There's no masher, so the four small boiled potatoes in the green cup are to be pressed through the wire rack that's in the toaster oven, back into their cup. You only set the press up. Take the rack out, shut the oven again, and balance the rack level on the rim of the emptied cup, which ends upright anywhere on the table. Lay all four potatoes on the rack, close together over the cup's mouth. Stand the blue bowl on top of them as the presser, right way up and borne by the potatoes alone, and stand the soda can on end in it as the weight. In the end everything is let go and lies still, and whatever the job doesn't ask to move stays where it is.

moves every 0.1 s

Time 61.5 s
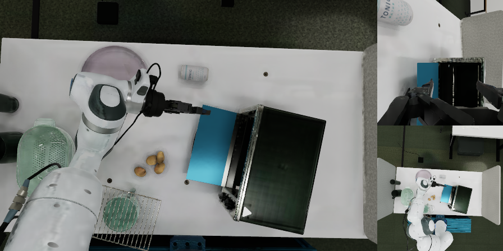C587 R522694270588545488544411490082e464585184

R500532506496508502500
R497529503496506502500
R498522503496505502500
R499514503497505502500
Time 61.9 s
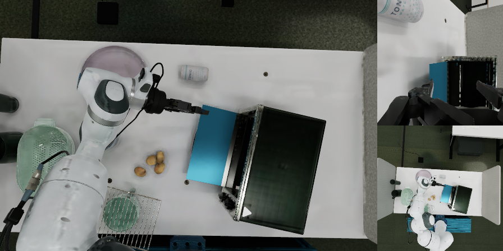C587 R521703270588545483544411489082e464594189

R501511503497504503500
R501510503498503503500
R501510502498503503500
R501511501498503503500
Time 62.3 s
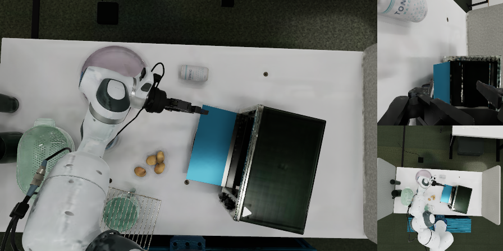C587 R521705270587545482544411489082e464597190

R501512501498503503500
R501512502498503502500
R501509502498502502500
R501506502498502502500
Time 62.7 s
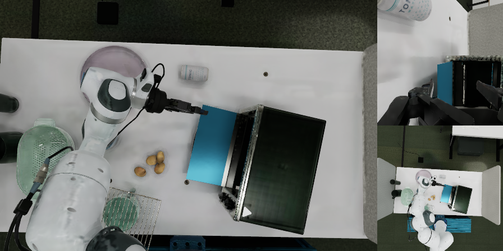C587 R521708270587545482544411489082e464598190

R501504502499503503500
R501502502499503503500
R502502502499503503500
R502502501499503503500
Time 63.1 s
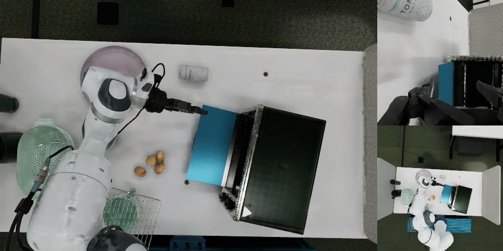C587 R521708270587546481544411489082e464599191

R502502501498502502500
hold
hold
hold
